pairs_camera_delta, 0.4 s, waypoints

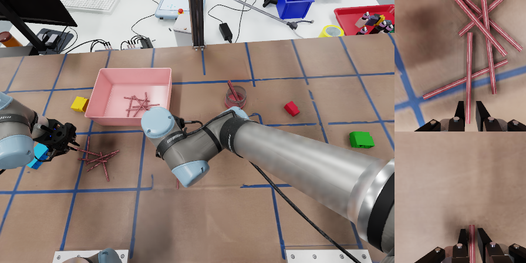R -76 104 717, 6 41 91, 100 -5 -4, 15. L -484 60 726, 6 41 91, -27 88 -38, 15. Camera 704, -5 -41 -91

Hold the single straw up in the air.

R: grip=-12 | L: position x=+0 y=+6 z=+13 grip=+1
